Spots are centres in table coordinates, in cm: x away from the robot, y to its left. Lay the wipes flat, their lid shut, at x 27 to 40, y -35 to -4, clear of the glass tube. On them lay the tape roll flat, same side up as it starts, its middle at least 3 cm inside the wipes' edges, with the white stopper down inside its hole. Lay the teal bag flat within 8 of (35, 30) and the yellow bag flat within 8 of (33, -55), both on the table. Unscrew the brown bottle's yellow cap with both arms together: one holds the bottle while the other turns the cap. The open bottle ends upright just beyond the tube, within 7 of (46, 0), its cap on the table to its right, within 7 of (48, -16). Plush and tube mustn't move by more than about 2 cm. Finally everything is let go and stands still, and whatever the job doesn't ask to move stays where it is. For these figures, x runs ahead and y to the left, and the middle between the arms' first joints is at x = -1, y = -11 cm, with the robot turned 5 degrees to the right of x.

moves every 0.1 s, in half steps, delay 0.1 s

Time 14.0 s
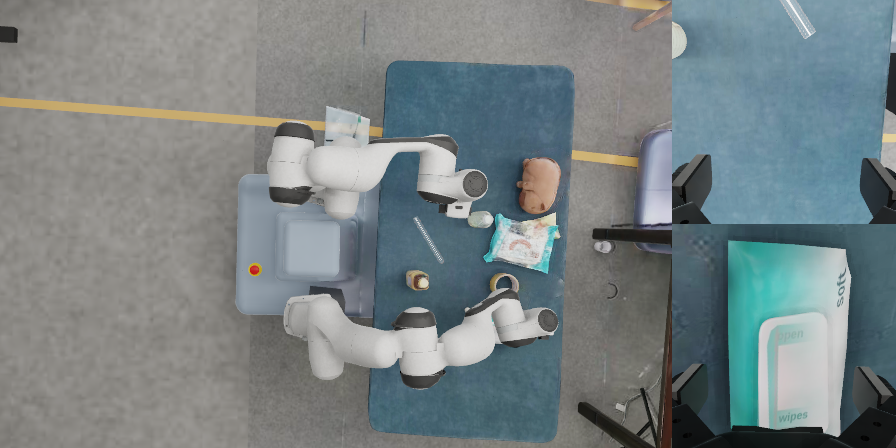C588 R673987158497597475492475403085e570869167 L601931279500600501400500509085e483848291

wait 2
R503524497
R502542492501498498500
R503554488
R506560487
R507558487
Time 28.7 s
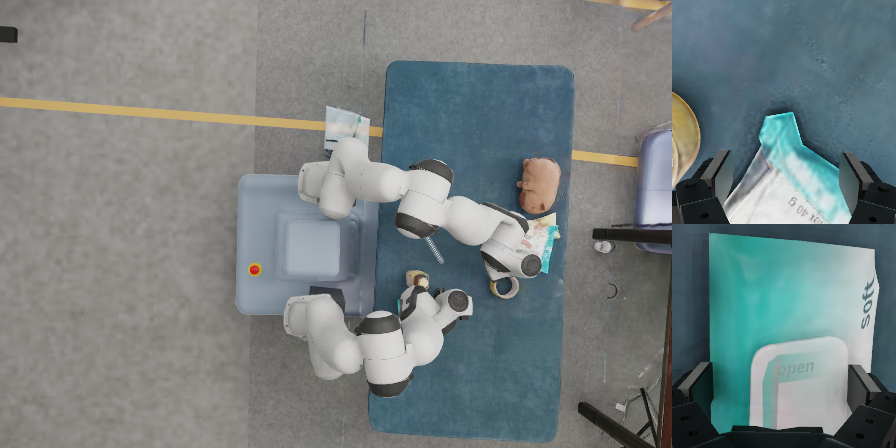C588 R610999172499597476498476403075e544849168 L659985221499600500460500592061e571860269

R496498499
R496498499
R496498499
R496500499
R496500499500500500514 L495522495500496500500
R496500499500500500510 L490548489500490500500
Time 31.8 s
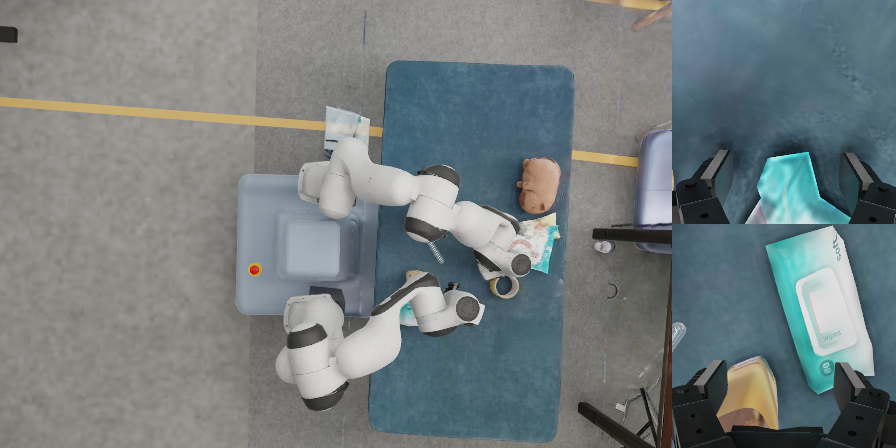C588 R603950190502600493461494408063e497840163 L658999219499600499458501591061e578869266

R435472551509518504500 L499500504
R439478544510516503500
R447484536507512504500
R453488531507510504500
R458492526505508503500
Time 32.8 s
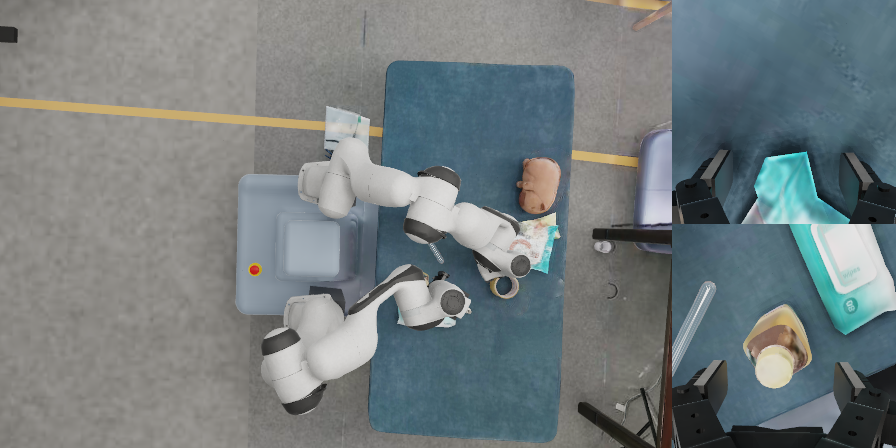C588 R592942199502600498450500413063e484843160 L658999219500600500456500590061e578869265

R472500519503504505500
R477502517
R480504513
R482506512
R483508510
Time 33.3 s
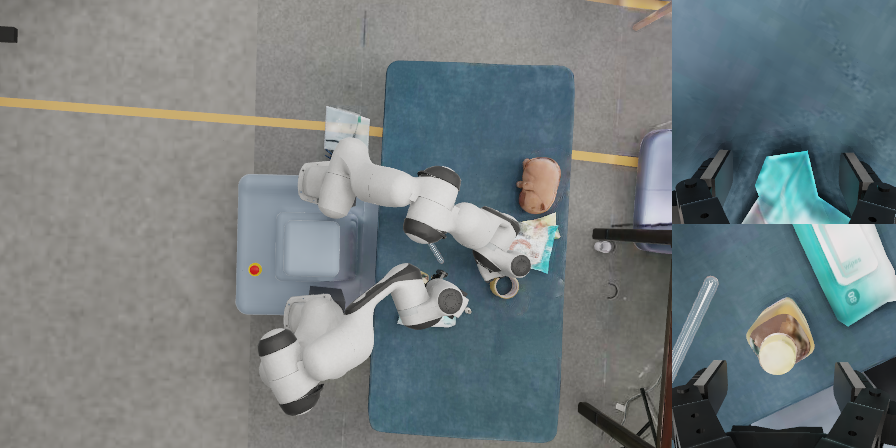C588 R591941200502600499448500414063e482843159 L658999219500600500456500590061e578869265

R485508510
R485508510
R485506510
R485506510
R485506510
R485506510
R485506510
R487506509
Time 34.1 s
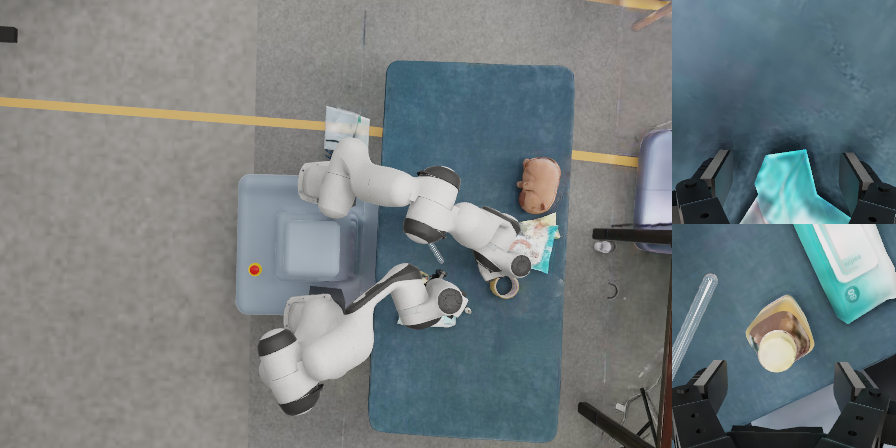C588 R590942201501600499448500415063e482843159 L658999219500600500456500590061e578868265

R492504506
R498502501
hold
R503500497
R503500497
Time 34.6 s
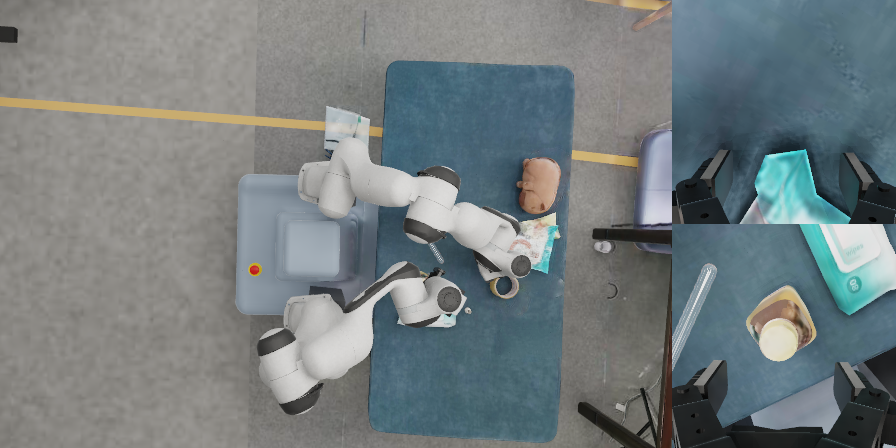C588 R588942202500600500448500415063e482843159 L658999219500600500456499590061e578868265

R503500497
R503500497
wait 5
R508524500 L500502500500500500488
R515550500 L500500500500500500488
R515566500 L500500500500500500480
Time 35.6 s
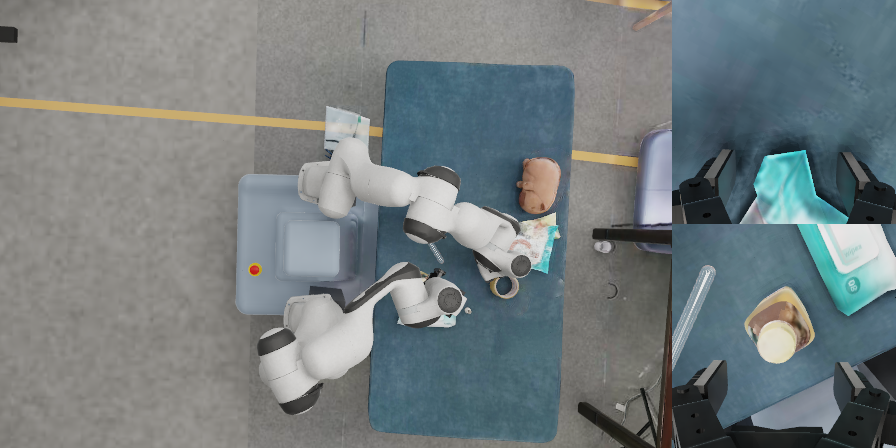C588 R588943202500600500447500415063e483843160 L658999220500600500456499590054e578868265

R516576502 L500500500500500500489
R514570504 L500500500500500500482
R514562504 L499502504500500500492
R513542506 L499502504500498500482
R513526506 L499502504500498500484
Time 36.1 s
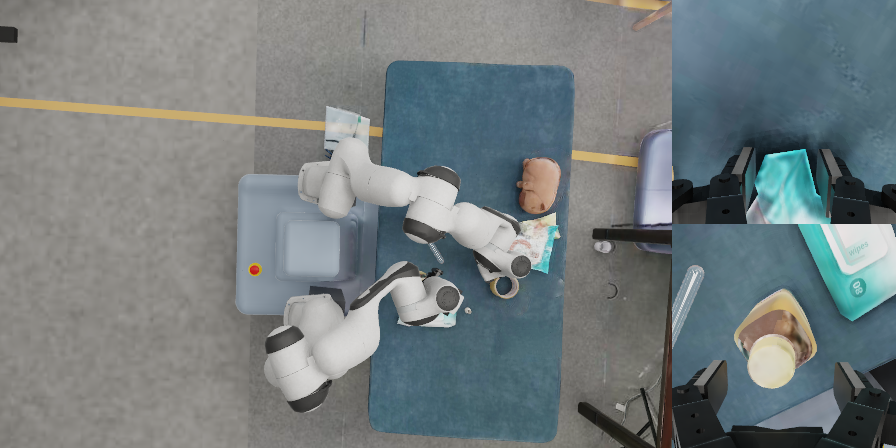C588 R589953201499600499447499415063e487842161 L658999219500600500457500590036e577868265

R513514506501498496483 L499502504500498500464
R513508506501498496483 L499502504500498500464
R513508506501498496476 L499502504500498500464
R514506504501498496487
R514506504503498497482 L499484504
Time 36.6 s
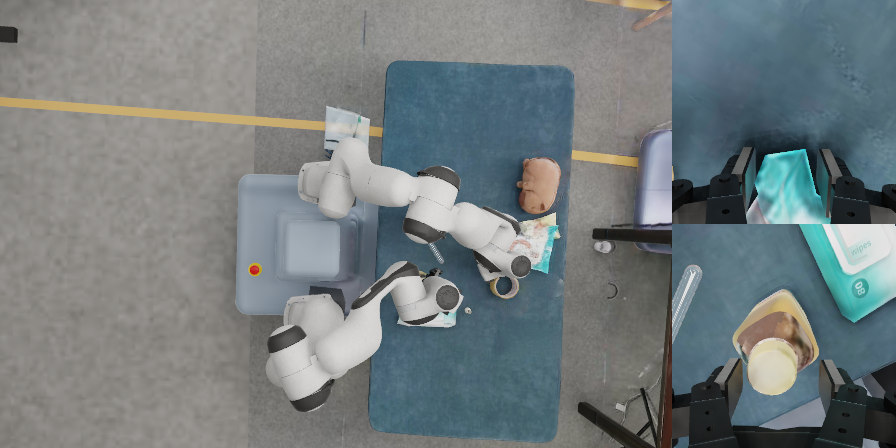C588 R589955201498600499448498415040e489841162 L658999219500600500457500590036e577868266

R514506504503498497488 L499466502
R512506503501498496481 L499436502
R512506503501500496487 L501414498
R512506503501500496488 L500416494
R512490503501500496485 L496436491
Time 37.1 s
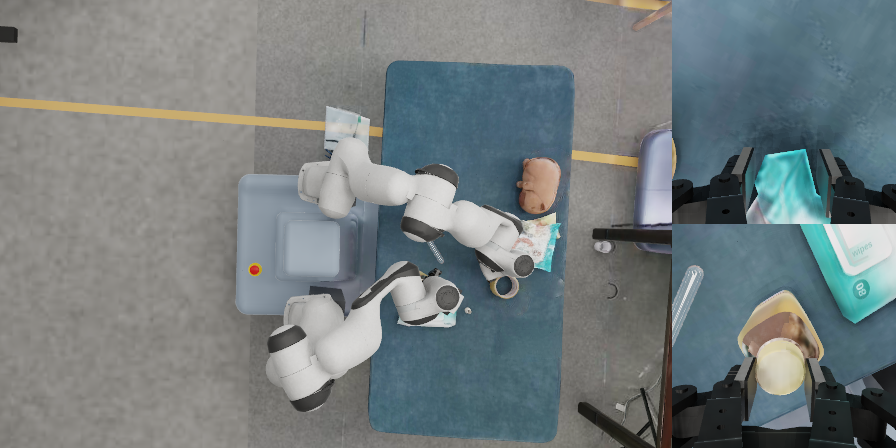C588 R589955201499600499448499415029e489841162 L659994221500600501456499590036e575865267

R512476503 L494464490
R512474503 L492486490
R509464504 L492496490
R509456504 L495498488
R509450504 L499494487
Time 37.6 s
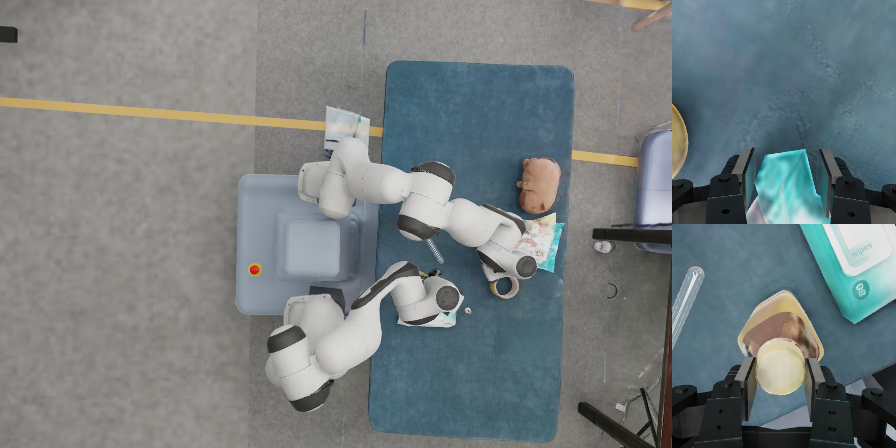C588 R589954201499600499448499415029e488841162 L658991221500600502456498590036e572862268

R509450504 L502492486
R510452503 L502492486
R510456503 L502492486
R510458503 L502492486
R510458503 L502492486
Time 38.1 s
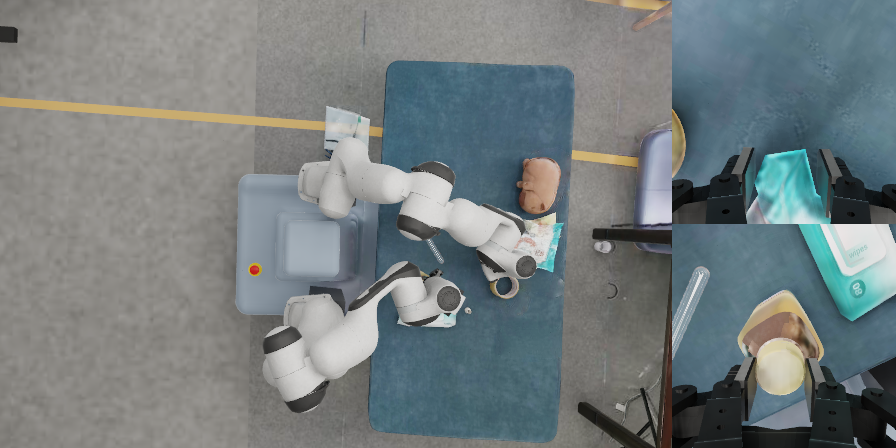C588 R589949201499600499448499415029e486842161 L658991221500600502456498590036e572862268

R510464503 L502492486
R510470503 L502492486
R510476501 L503492490
R510478501 L504494493
R508480500 L505498497
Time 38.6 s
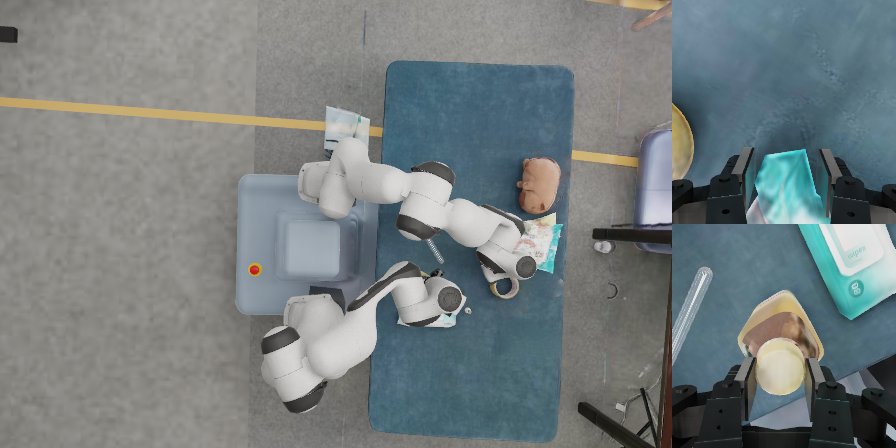C588 R589946202500600499448499415029e485842161 L657990220500600501456499590036e572862268

R506484500 L504500499
R506486500 L504500499
R506486500 L504500499
R506486500 L504500499
R506486500 L504500499
R506486500 L504500499
R506488500 L504500499
R504492499 L504502499
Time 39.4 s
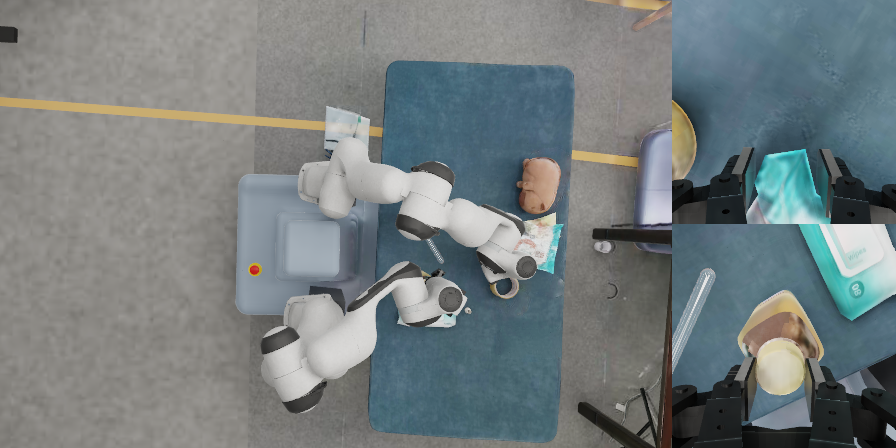C588 R590945202500600500448500415029e484843161 L658990220500600500455500589036e572862268

R502496499
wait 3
L502474501
L502448501
L500420500
L498402501
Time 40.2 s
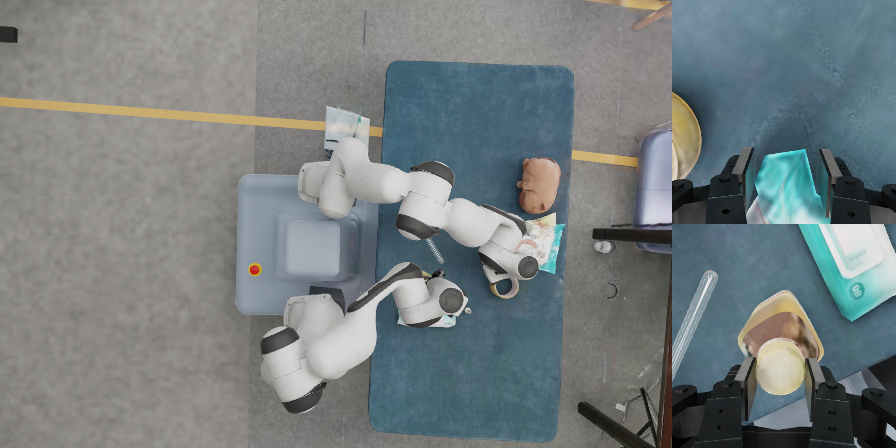C588 R590944201500600500447500415029e484843160 L658987219500600500455500589036e571861268

L495396503
L493396504
L493398504
L493400504
L492392506
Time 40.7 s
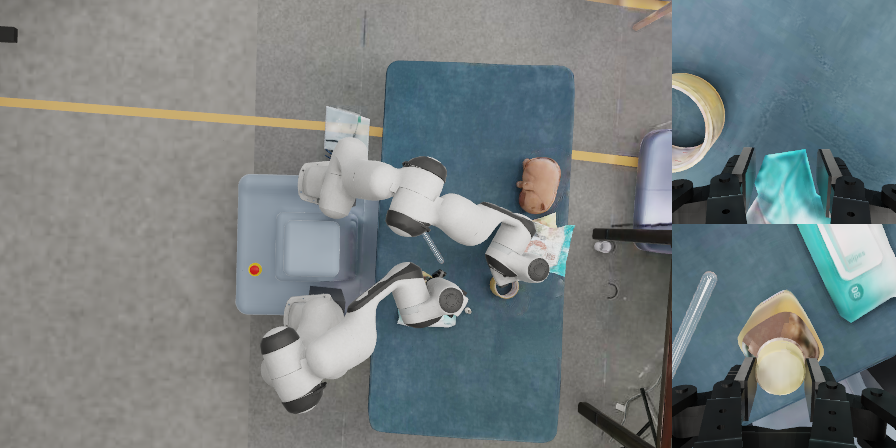C588 R590944201500600500448500415029e484843160 L659968219500600500456500590036e564855271

L490382508
L473372524498486501490
L459364539498470501490
L441394557498462501490
L428426568498458499490
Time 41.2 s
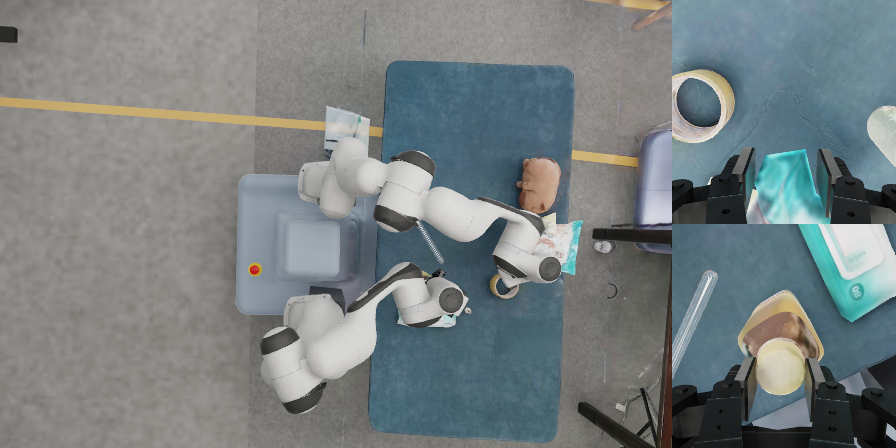C588 R590944201500600500448500415029e484843160 L656944222499600498448501585036e553848274

L418458575498458499490
L428486562500468500490
L424500567500468500490
L424508569500466500490
L420512576498462499490
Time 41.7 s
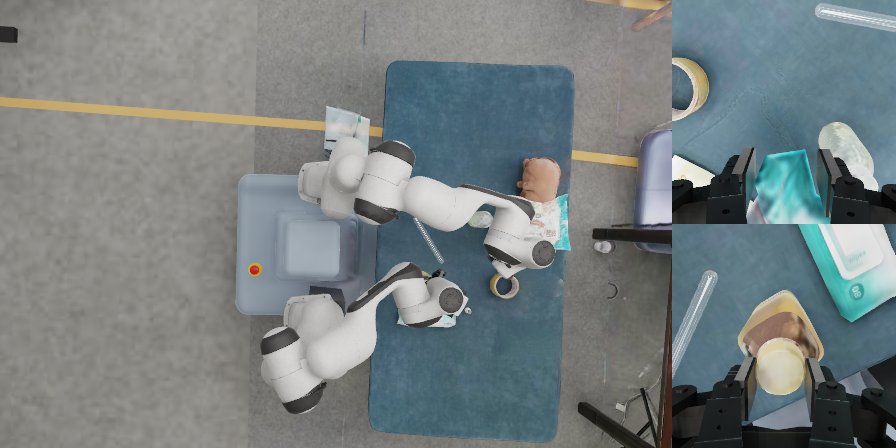C588 R590944201500600500448500415029e484843160 L646938231498600497434501575036e541843279

L436510564499468498490
L441518567497468495490
L444524570498466493490
L440534577498462493490
L450530565497468495490
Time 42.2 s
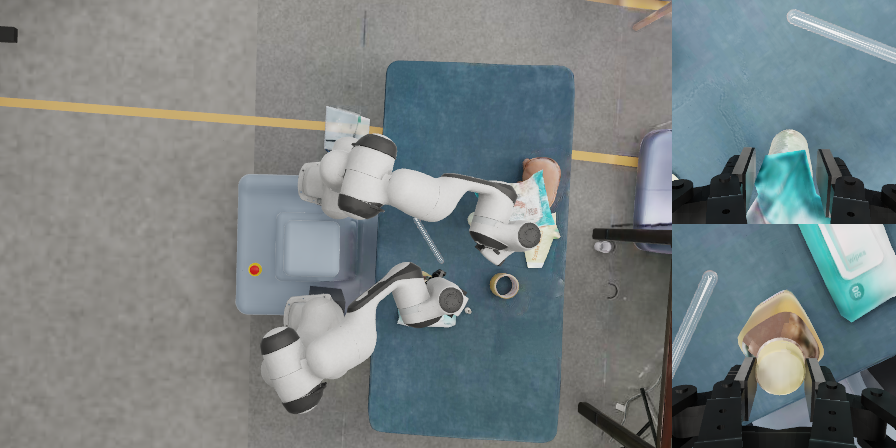C588 R590944201500600500448500415029e484843160 L635940243497600495421500561036e529840283

L453538566497468495490
L459544568497466495490
L460552574497462495490
L468544560497468495490
L470550560497468495490
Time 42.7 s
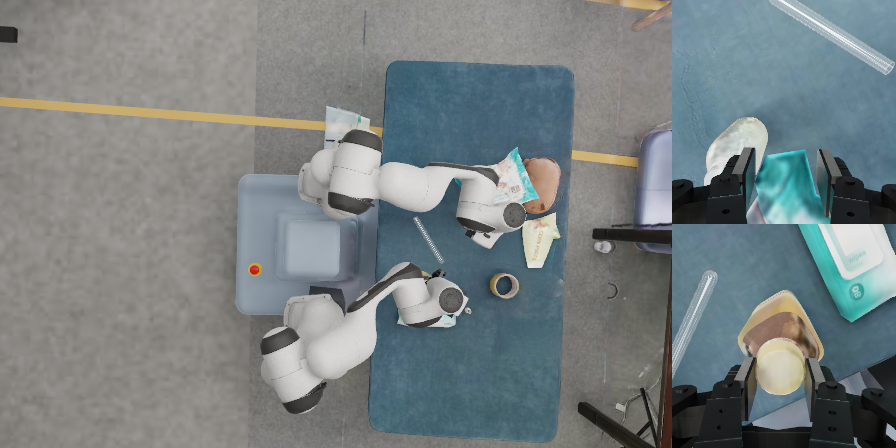C588 R590944201500600500448500415029e484843160 L628948256497600493411500546036e523840285

L473554561497466495490
L472562567497462495490
L478550552499470496490
L479554555499470498490
L484558554499466498490
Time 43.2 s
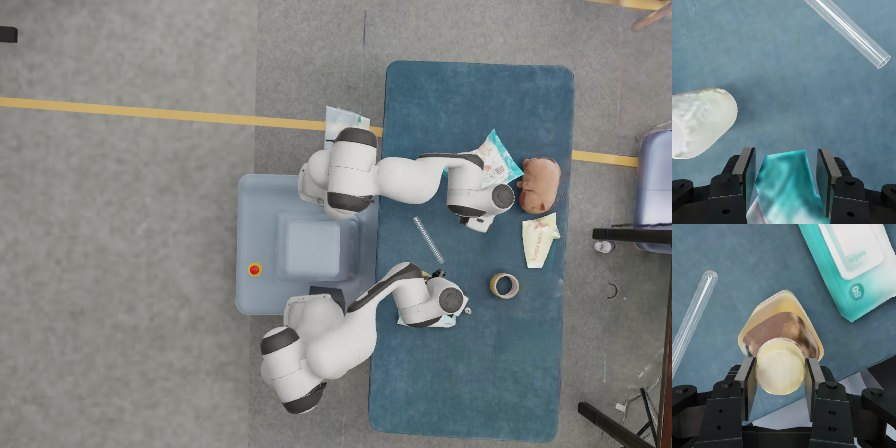C588 R590944201500600500448500415029e484843160 L625957266497600492405500530035e522839286

L486568560497462497490
L489560551499470498490
L490568553498468499490
L494574554498466499490
L495582559498462499490
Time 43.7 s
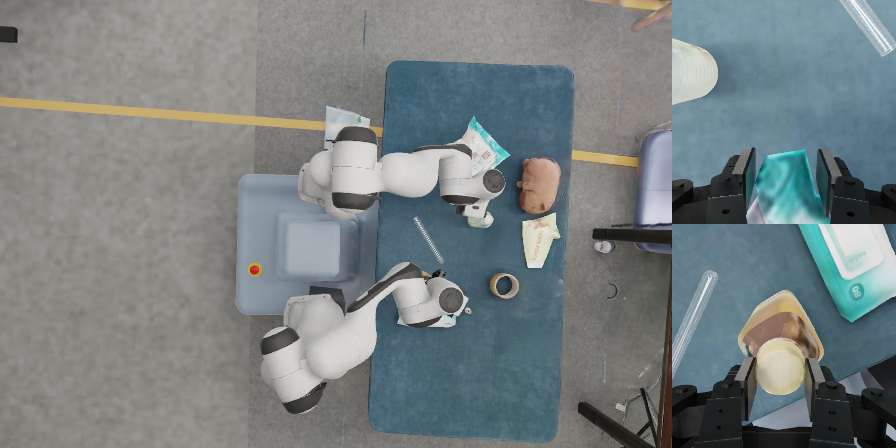C588 R590944201500600500448500415029e484843160 L622966275498599489401500513035e524840287

L495570548500470500490
L495574550500470500490
L494576552499468502490
L495582559499464502490
L494586561499462502490
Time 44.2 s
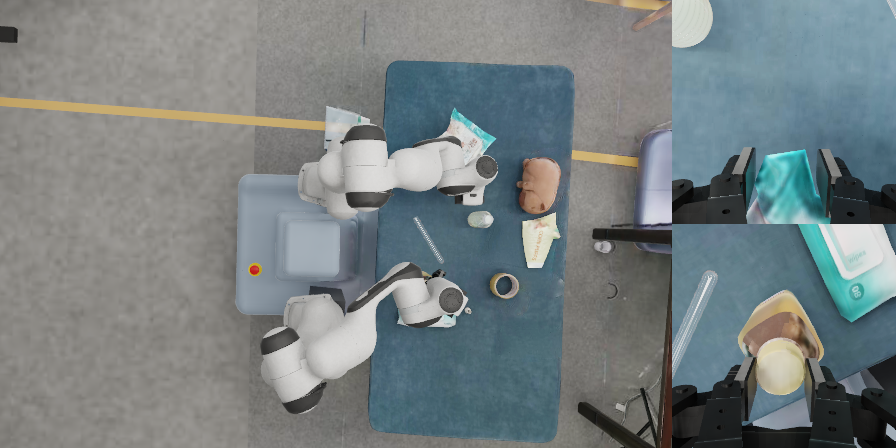C588 R590944201500600500448500415029e484843160 L621977285498599487400498495035e532841288

L493584556499464502490
L495572544502472501490
L498564532502476501490
L500554525502480501490
L499548520502484501490
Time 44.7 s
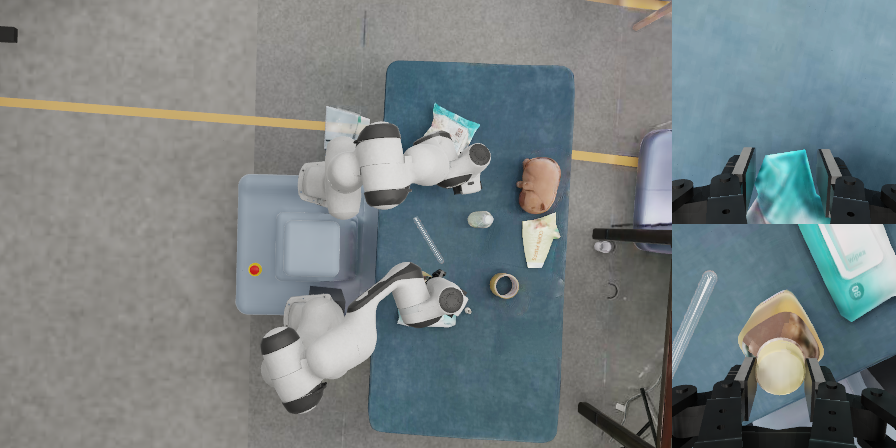C588 R590944201500600500448500415029e484843160 L620989292499599485402495478035e542843289

L502542517502488499490
L503538513502492499490
L505534512502496499490
L506528510
L508528508
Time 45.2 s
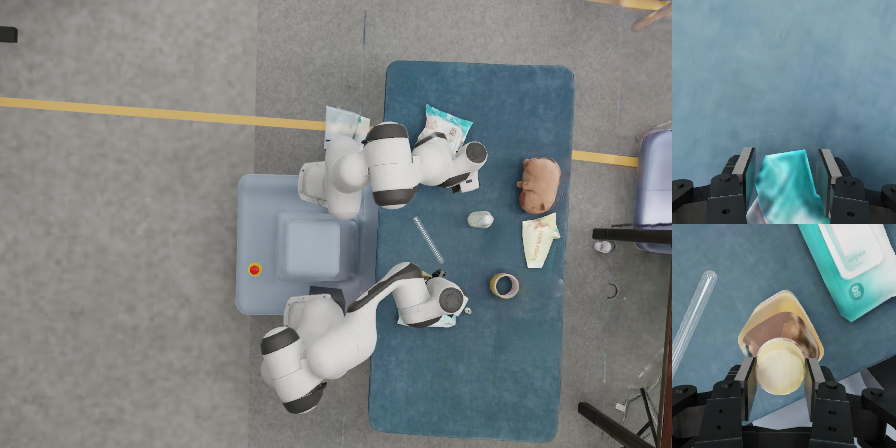C588 R590944201500600500448500415029e484843160 L619994293498599484404494473035e547844290

L508528508
L508530508
L507526506
L507522506
L507516504
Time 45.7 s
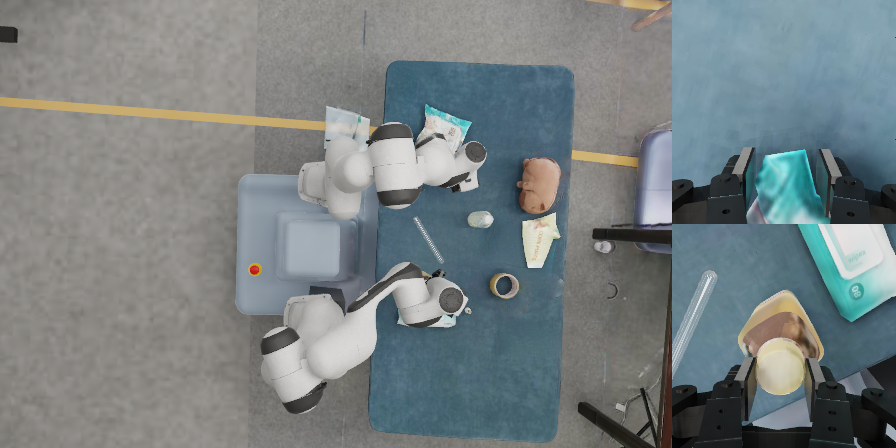C588 R590944201500600500448500415029e484843160 L619996294498599484404494473035e549845290

L507512504
L507510504
L507510504
L505512503
L505512503
L503512503
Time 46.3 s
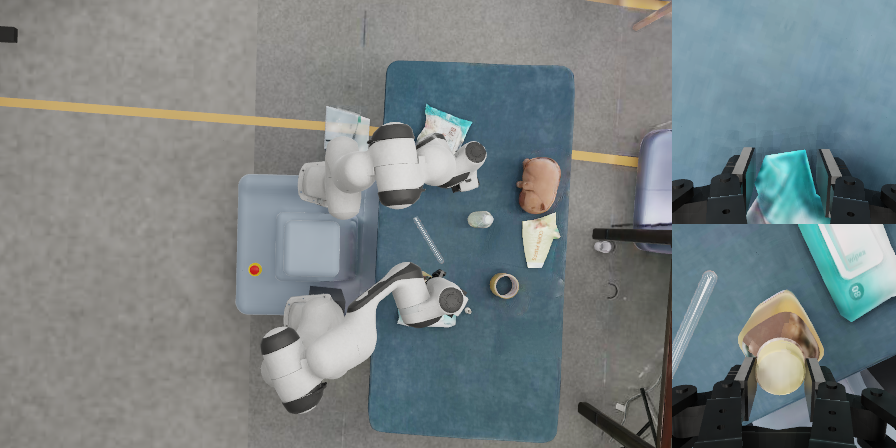C588 R590944201500600500448500415029e484843160 L620997294499599485404494473035e550845290

L503510503
L503508503
L502506501
L502504501
hold
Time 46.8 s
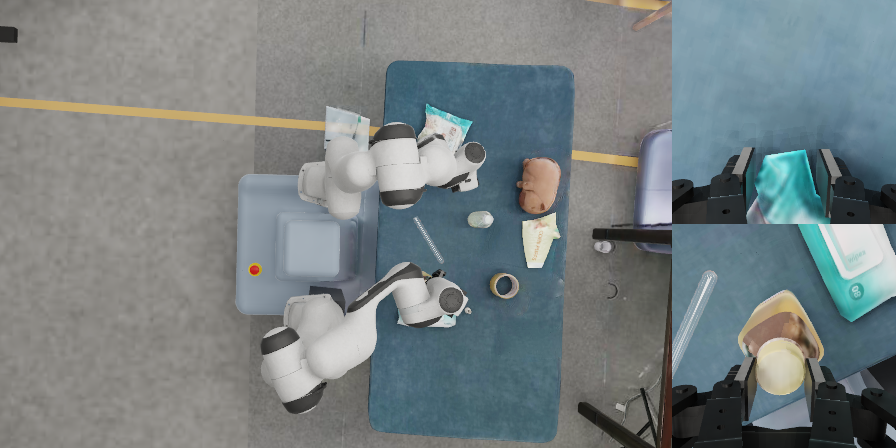C588 R590944201500600500448500415029e484843160 L620998294499599485404495473035e551846290

hold
hold
hold
R514496526500498500490 L501500498501500498524
R527490553500496500490 L501500498501500498524
R534488565 L499500498500500500524
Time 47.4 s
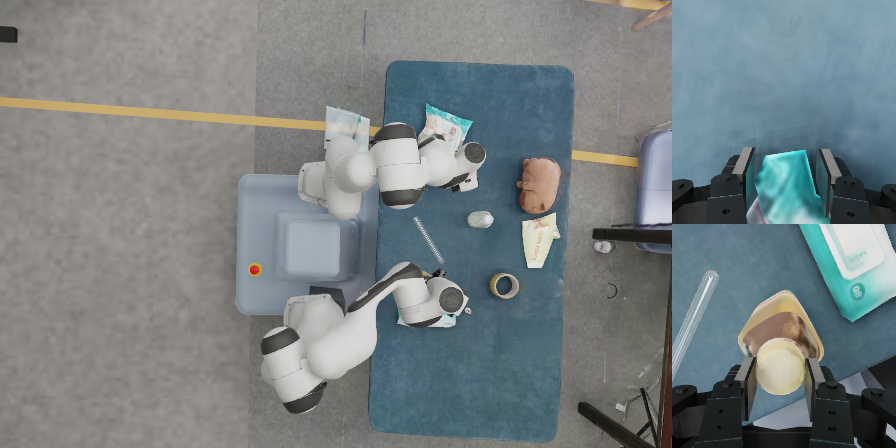C588 R591944202501600500448500415029e485842161 L620998295500599486404496473039e551846290

R543488580499494502490 L497500497500500500517
R548492585 L496500499500500500508
R551494588501494502490
R553498591501494504490
R554500591499494502490
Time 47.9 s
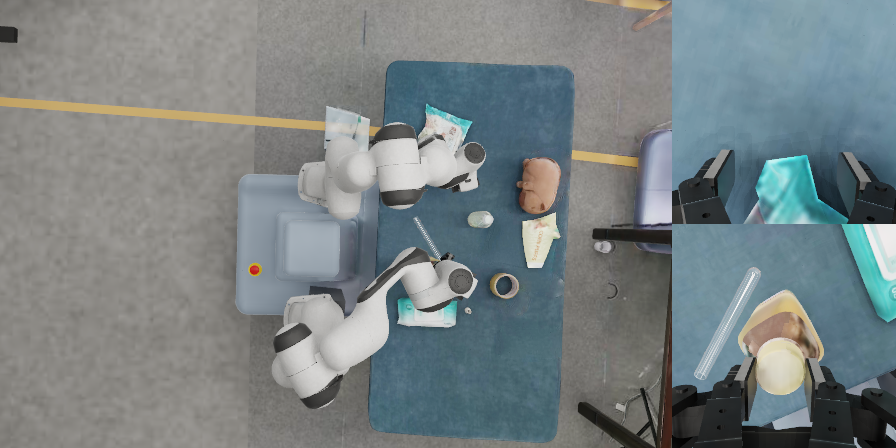C588 R597941216501600500451501413029e495840164 L621998295500599486404496473059e551846290

R554502591
R554506591499496502490 L498474501
R556510593499496502490 L497448505
R556514592501494502490 L496424507498500499500
R556522592501494502490 L492414506484500498500
